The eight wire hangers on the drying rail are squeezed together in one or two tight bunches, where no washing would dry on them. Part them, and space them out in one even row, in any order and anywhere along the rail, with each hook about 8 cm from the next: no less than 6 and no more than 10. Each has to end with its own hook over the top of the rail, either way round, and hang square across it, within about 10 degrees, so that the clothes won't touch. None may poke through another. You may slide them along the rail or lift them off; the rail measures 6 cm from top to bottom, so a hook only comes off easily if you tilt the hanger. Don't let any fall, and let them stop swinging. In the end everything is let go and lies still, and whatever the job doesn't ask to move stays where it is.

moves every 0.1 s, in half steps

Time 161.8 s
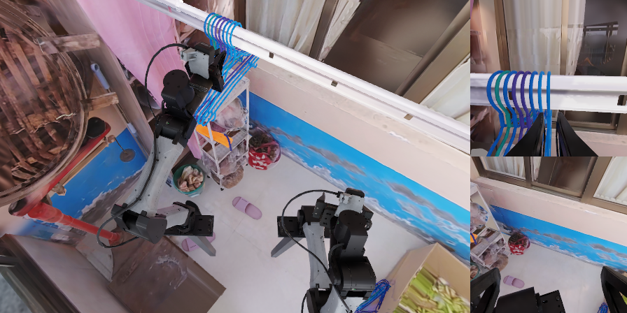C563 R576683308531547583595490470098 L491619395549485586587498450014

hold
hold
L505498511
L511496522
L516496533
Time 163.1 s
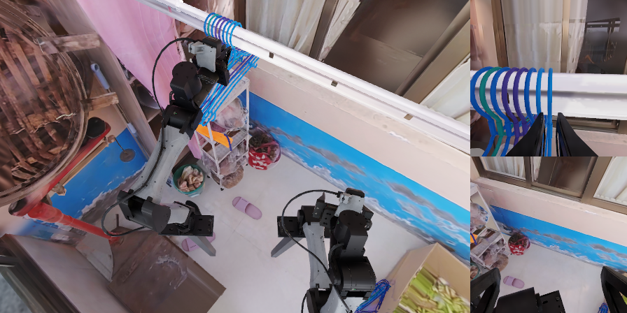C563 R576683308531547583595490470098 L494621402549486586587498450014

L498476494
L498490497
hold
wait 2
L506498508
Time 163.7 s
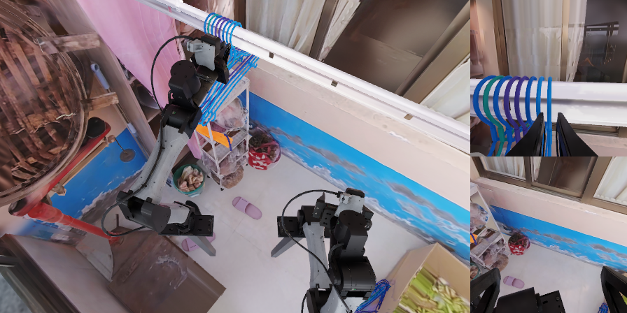C563 R576683308531547583595490470098 L494618401549485586587498450014

L510498515
L512502516
L512506516
L509502513
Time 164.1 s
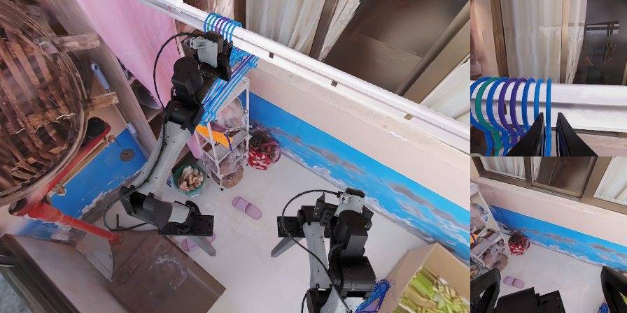C563 R576683308531547583595490470098 L496619404549485586587498450014

L509498513
L507496510
L509496509
L509496509
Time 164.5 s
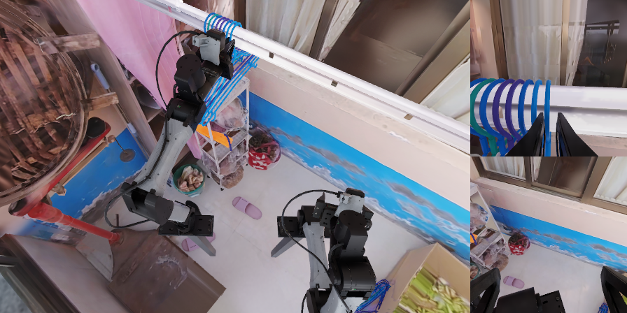C563 R576683308531547583595490470098 L497619406549486586587498450014

L507498507
L503498505
L501496502
L501494502
L503494500
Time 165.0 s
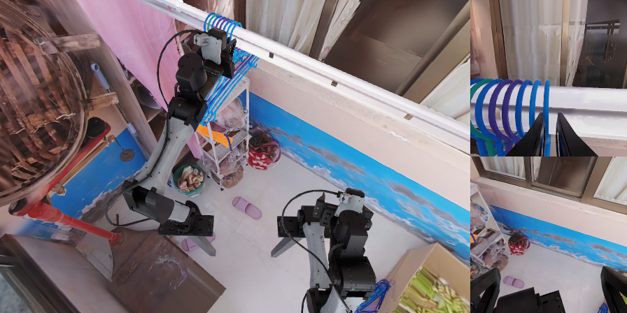C563 R576683308531547583595490470098 L498619406549486586587498450014

L503496500
hold
hold
L500500500500500500486
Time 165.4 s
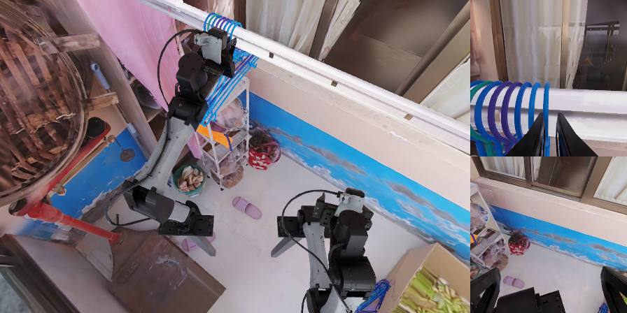C563 R576683308531547583595490470098 L498619406549485586587498450010

L500502500500500500486
L500502500500500500495
hold
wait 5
L508502494
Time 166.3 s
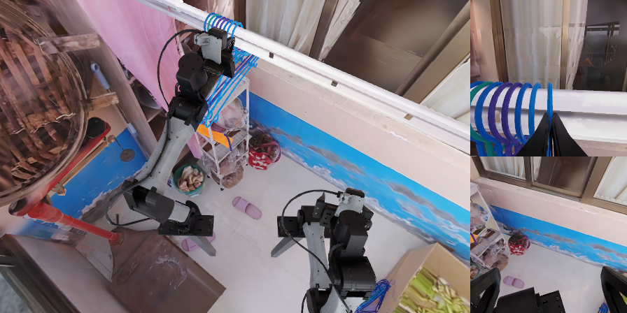C563 R576683308531547583595490470098 L498618406549485586587498450005

L514500488
L534498471
L547496459
L572498439
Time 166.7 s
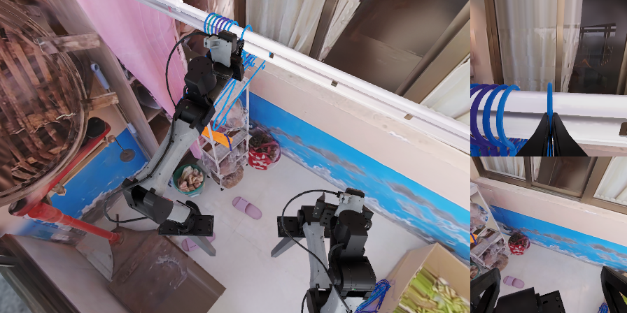C563 R576683308531547583595490470098 L506618402550484585586497449005

L582500429
L595500420500496503496
L597502419500492503495
L598500423500490503495
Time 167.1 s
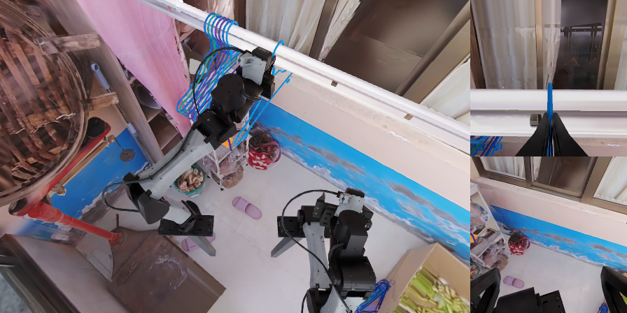C563 R576683308531547583595490470098 L528618385556485581582498443005

L602498425500488500495
L602496425500488500495
L602496425500488500495
L602492425501486502495
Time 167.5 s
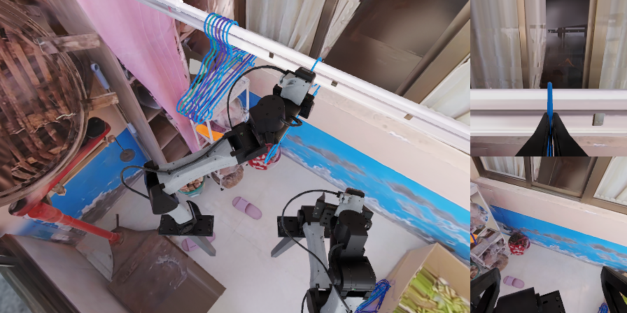C563 R576683308531547583595490470098 L550618369557484581582499442005

L604496426500488503495
L604496426500490503495
L603494427500490500495
L586498439500492500495
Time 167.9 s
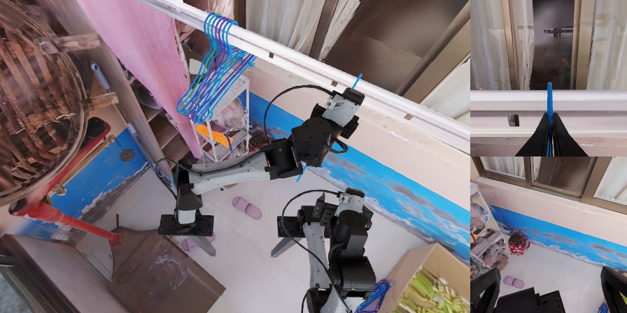C563 R576683308531547583595490470098 L571618354557484581582499442005

L568504451500492503495
L542500473500492503495
L526500481
L514498492
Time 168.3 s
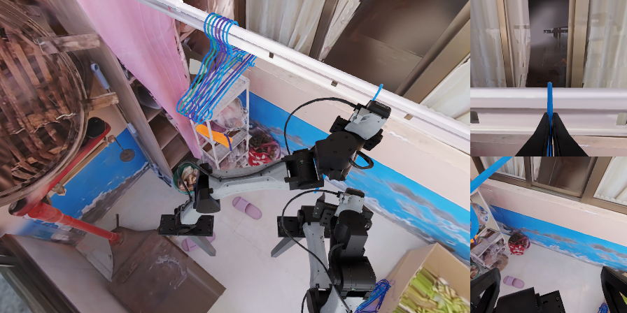C563 R576683308531547583595490470098 L580618347555484582583499444005

L508500497
L500500503501500502525
L493502507501500502525
L493502507501500502517
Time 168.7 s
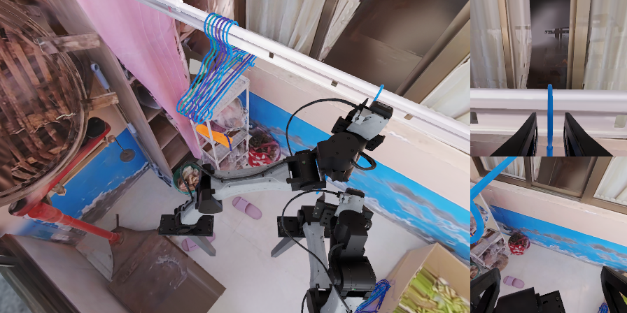C563 R576683308531547583595490470098 L580618347554484583584498445028

L495504506
L492500506
L492498506
L492498506
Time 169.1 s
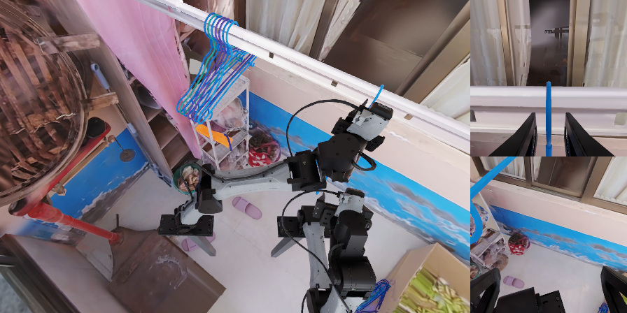C563 R576683308531547583595490470098 L581619347554484583584499445029

L490498507
L491494504
L491492501
L493490500
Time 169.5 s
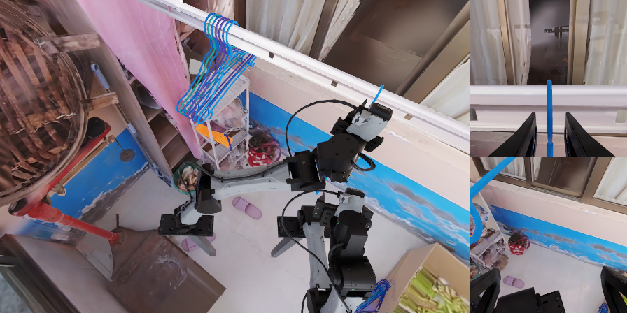C563 R576683308531547583595490470098 L580619347554484583584500445029

L496494501
hold
L504504502
L504504502
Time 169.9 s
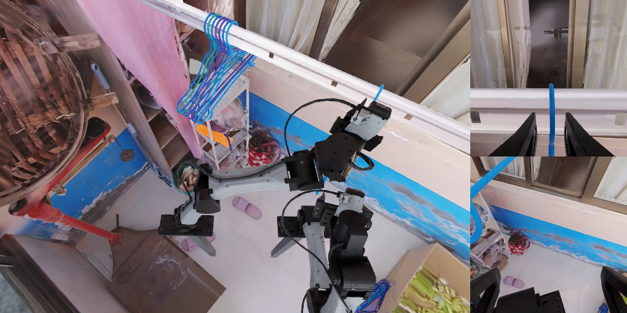C563 R576683308531547583595490470098 L579618347555483582583499444029

L502504503
L502504503
L501504502
L501504502
L501504502
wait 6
L497500495498500501514
L492500489498500501514
